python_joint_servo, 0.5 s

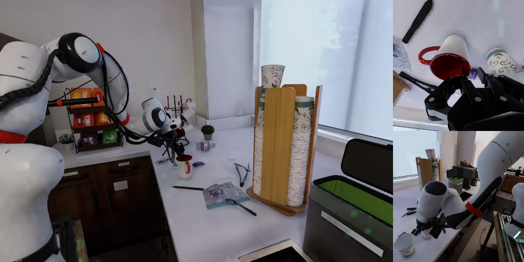R joints 50 29 -22 -114 -19 160 47, 616 302 105, 40 -9 -91, 1 100 -10, 34. Camera 130 -562 511, 55 79 -27, 81 -58 -5
arm.servo_j([0.864, 0.500, -0.387, -1.993, -0.338, 2.784, 0.827])
arm.gripper.move(0.034)

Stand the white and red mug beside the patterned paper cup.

arm.servo_j([0.867, 0.516, -0.389, -1.977, -0.342, 2.788, 0.825])
